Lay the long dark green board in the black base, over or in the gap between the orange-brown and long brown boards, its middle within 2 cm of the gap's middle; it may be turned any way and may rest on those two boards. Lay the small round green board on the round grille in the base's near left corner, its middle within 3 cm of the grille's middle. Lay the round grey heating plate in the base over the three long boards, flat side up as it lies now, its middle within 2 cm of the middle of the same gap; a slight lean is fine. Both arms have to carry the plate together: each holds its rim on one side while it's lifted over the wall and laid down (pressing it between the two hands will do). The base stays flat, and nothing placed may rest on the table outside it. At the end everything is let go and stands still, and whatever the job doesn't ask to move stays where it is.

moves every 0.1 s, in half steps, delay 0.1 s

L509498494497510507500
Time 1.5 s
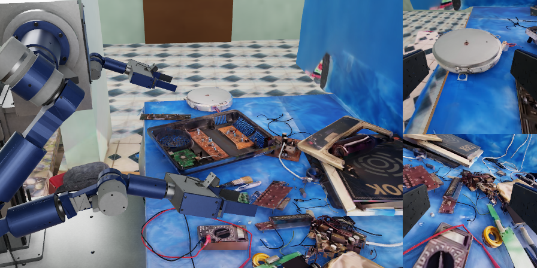C529 R530648436591535522533471410086e396632386 L475651628589539524526500403086e336633594

L517492493492518512500
L530488483486528523500
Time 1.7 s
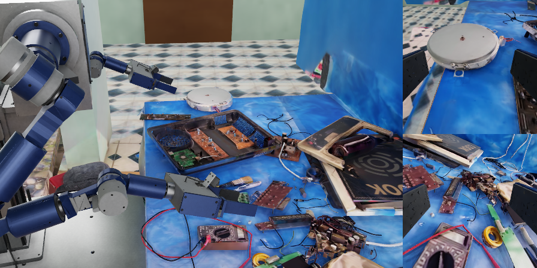C529 R530647436591535522533471410086e396632386 L476653626588544518521499402086e338633602

L539484477483538531500
L537488467487540541500
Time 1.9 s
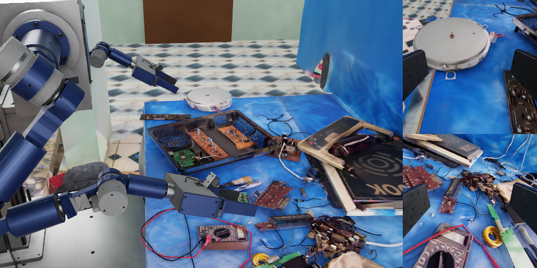C529 R530647436591535522533471410086e396632386 L478653625586551509513496401086e342633616

L540484461490538548500
L533482456495528556491e711396655
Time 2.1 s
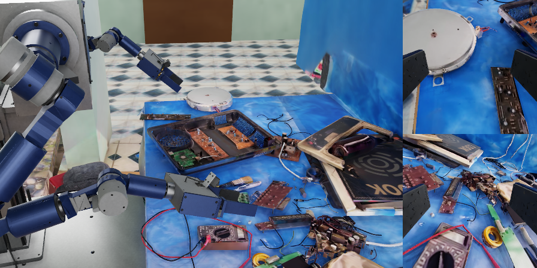C529 R530647436591535522533471410086e396632386 L483651620574567489495489401086e361624646

L523486454502516560491
L518482448510506557490
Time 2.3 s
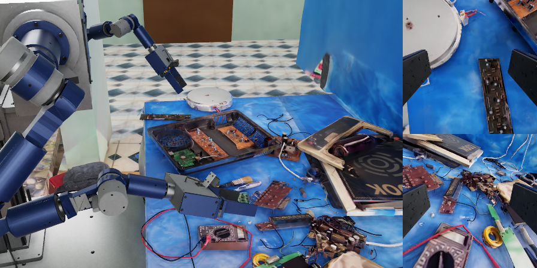C529 R530647436591535522533471410086e396632386 L485652615554582483490486402080e384614660

L507486448516500558492
L503488449517498552492
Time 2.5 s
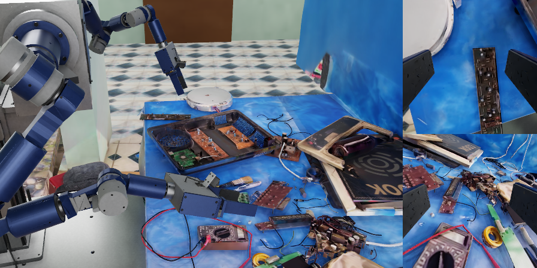C529 R530647436591535522533471410086e396632386 L485652612538591485491488401074e402609662

L507486456520494543494
L500494464516494532495
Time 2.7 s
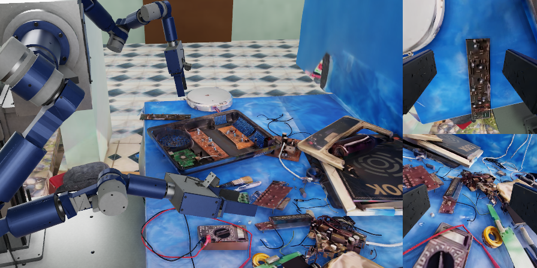C529 R530647436591535522533471410086e396632386 L485652607518598492494493400069e422605655

L502492473510496521500
L500498486504498511500
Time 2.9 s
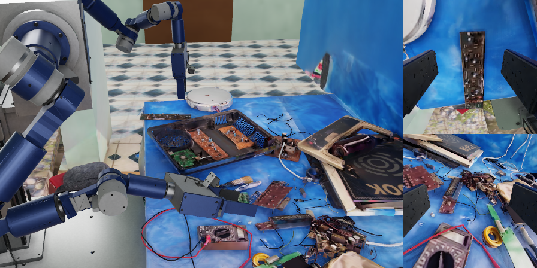C529 R530647436591535522533471410086e396632386 L485652603505600498497498400066e433603648

L501496494e506508487
Le499510492
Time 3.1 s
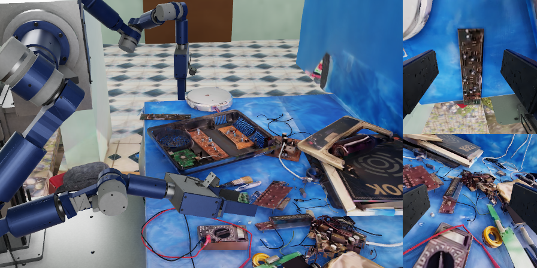C529 R530647436591535522533471410086e396632386 L485652602499600501499501400065e436602644

L502496498
L502496498
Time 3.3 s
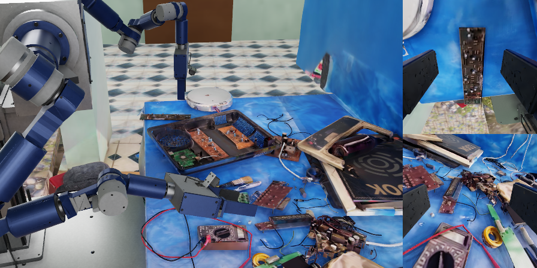C529 R530647436591535522533471410086e396632386 L484652602499600501499501400065e436603644

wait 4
L498516498
L495534497500496500500
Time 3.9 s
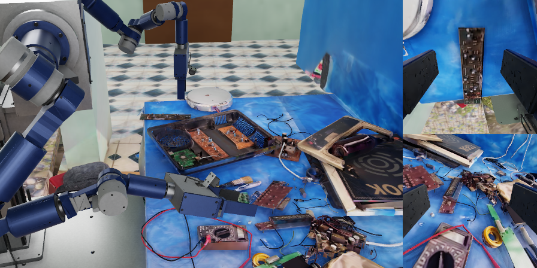C529 R530647436591535522533471410086e396632386 L484652602499600501499501400065e436603644

L493556495500494500495
L491570493500494500495e471552485
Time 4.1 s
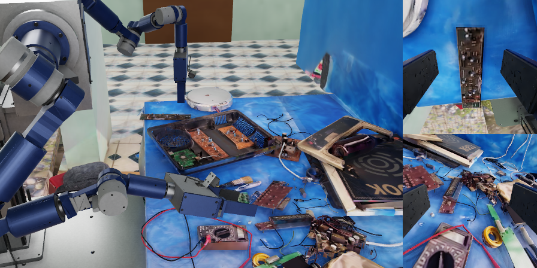C529 R530647436591535522533471410086e396632386 L484656601500600501500501400064e435606643

L493570497e470552481
L498568498
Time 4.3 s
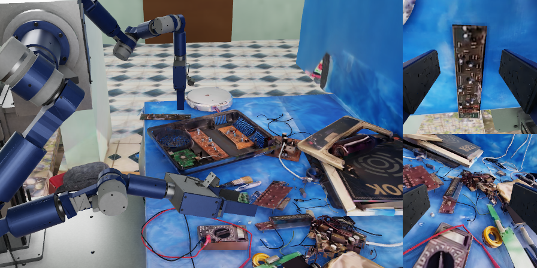C529 R530647436591535522533471410086e396632386 L483664601500600501502501400061e432611642

L498550498
L498534498
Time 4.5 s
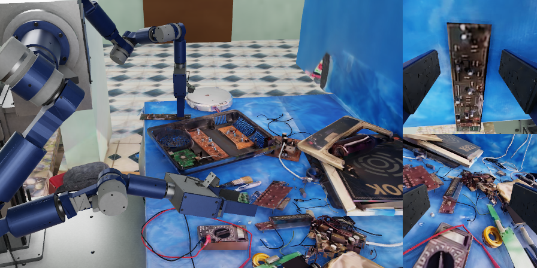C529 R530647436591535522533471410086e396632386 L483671600500600501503501400061e429614641

L500524500e487524486
L500520498e489524484
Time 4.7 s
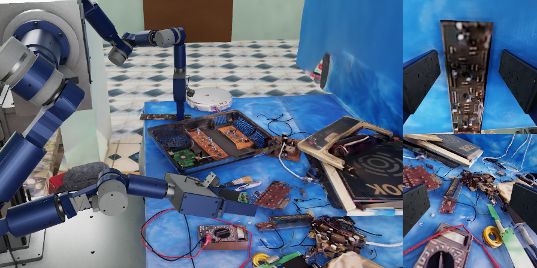C529 R530647436591535522533471410086e396632386 L483674600500600501502501400061e428616640

L500512498500500500469
L500502500500500500469
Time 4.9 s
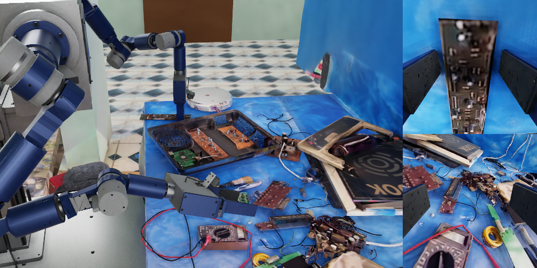C529 R530647436591535522533471410086e396632386 L483676600500600501502501400055e427618639

L500500500500500500482
L500500500500500500482
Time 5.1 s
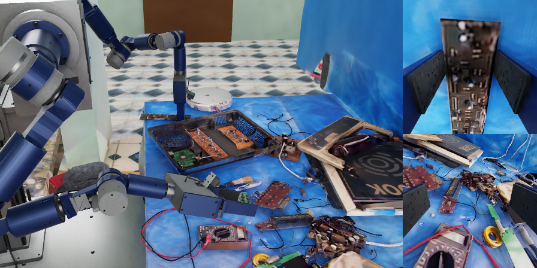C529 R530647436591535522533471410086e396632386 L483676600500600500502500400049e427618639

L500500500500500500482
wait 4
R504500513502498510500 L500476500
R511500527503494520500 L500452500
R518498544507490531500 L500424500
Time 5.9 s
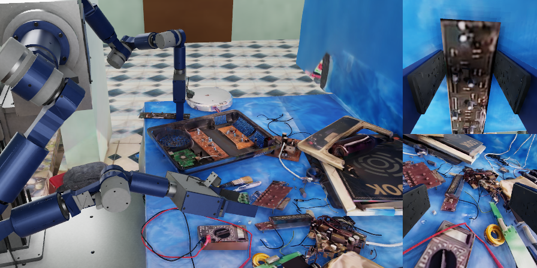C529 R531648437589540523536473411086e401634386 L483673601499600501502501400049e428617639

R522496557509488541500 L502400500
R525490567508488549500 L517422483500474500490
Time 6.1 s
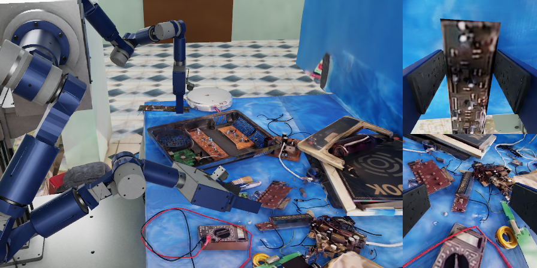C529 R533649443581551528542482411086e415637386 L483664601499600501502501400049e431614638

R527490575507490556500 L533448468500448498490e543496442
R522488571501498555494e712484592 L541476456498442498490e537508431
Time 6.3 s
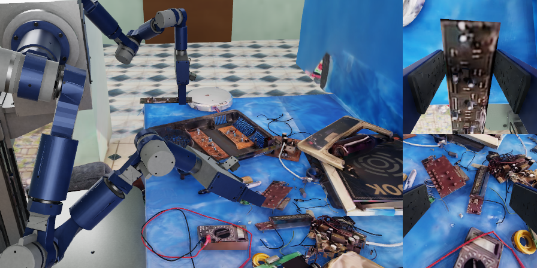C529 R535649450568566533548494413086e436640391 L485656598500600501517501401049e436612635

R515490566493502556494 L541496455498436500490
R508492559485510553490 L541500455500436500490
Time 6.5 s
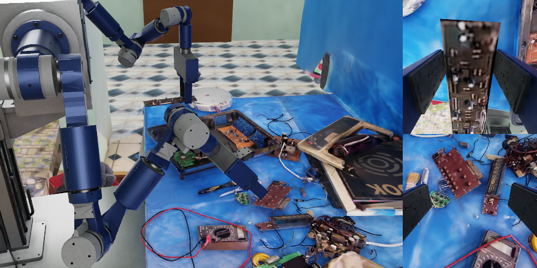C529 R537649457552579532549504413082e458638400 L490654594500600500540500408049e440613628

R503494552478516550492 L541500456500436500490
R496496547476518549489 L541500456500436500490
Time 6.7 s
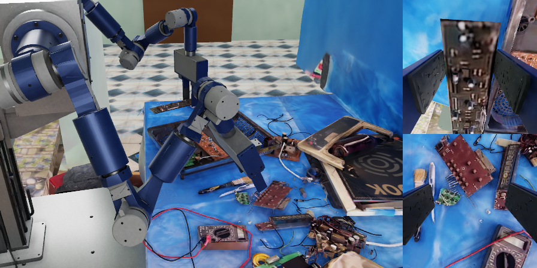C529 R537649463535590524543508410076e474631412 L494655589499600501561501421049e443613621

R491498542472520547491 L543500454500436500490
R492512536474516539491 L543498454500436498490
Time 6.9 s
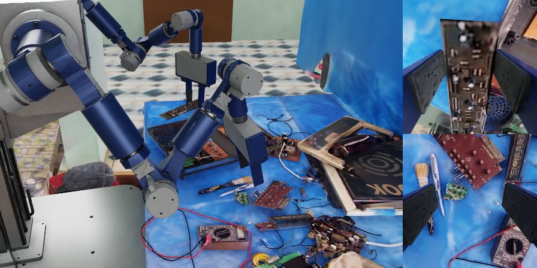C529 R536649468519597513534506406068e485623423 L498655585499600501579501439049e446612614

R493524530479512532493 L541498455500436498490
R497532517489508518500 L541500455500436500490
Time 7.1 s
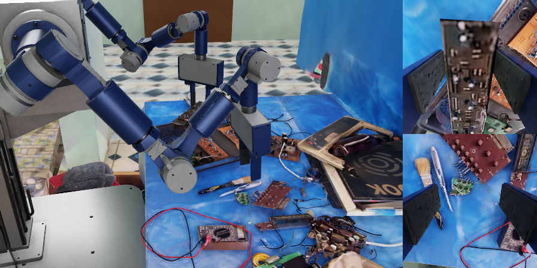C529 R536650472506600504528502404062e490617431 L503655580499600501592501461049e448611607

R499536504497504505500 L543500456500436500490e516480426
R498522502 L541502456500434500490e514476429
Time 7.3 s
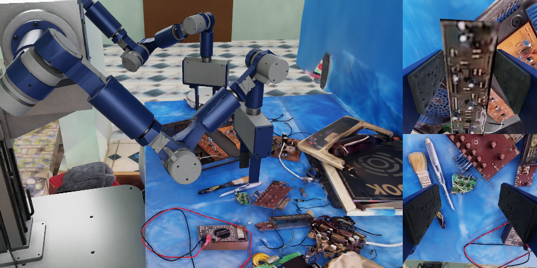C529 R536654473501600501526500403061e490615434 L508655576499600501599501486049e450609600

R500504500 L541500453498436500490
L537500457498444500490
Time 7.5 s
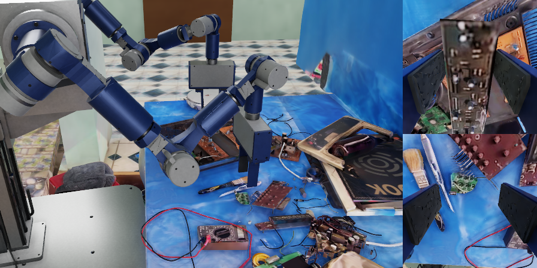C529 R535656473500600500526500403061e489616434 L512655571499600501599501512049e452606593

L534500464500450498490
L520516476500468498490
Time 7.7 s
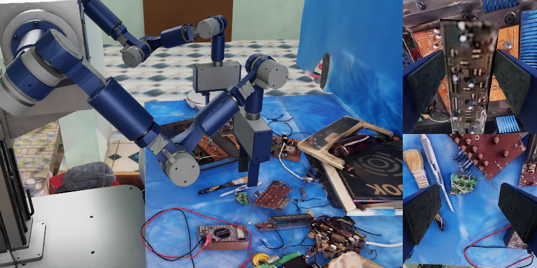C529 R535656473500600500526500403061e490616434 L516656567499600500594501533048e453602588

L510532488500486500490
L505522495500494500490
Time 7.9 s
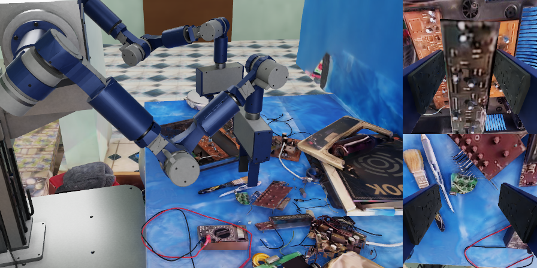C529 R535656473500600500526500403061e490616434 L518657564500600500591500542048e454601586

L502504498
hold
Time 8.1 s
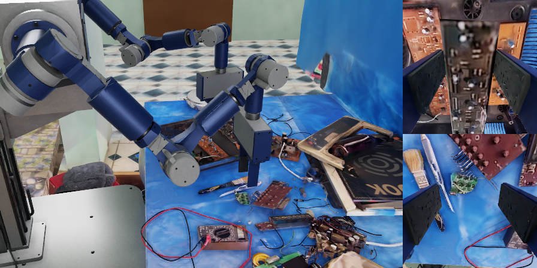C529 R535656473500600500526500403061e490616434 L518660565499600500590501543048e454601585

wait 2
R500504502500510500500 L496508501
R498508502500520500500 L490516502500498500490
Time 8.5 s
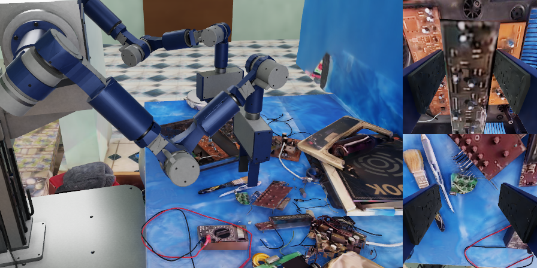C529 R535656473500600500524500403061e489616435 L518660564499600500590501543048e453602585

R497514505500532500500 L488520502
R497518507500542500500 L488520502
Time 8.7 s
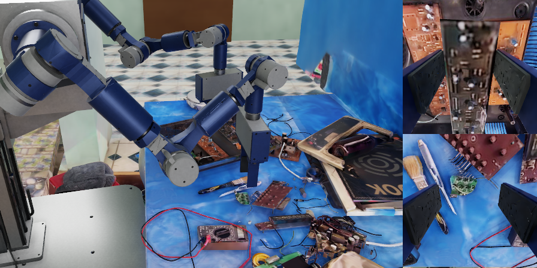C529 R535656473500600500518500402061e489616435 L518661564500600500590500544048e453603585

R497520507500548500500 L490520502500498500490
R497522507500554500500 L492520501
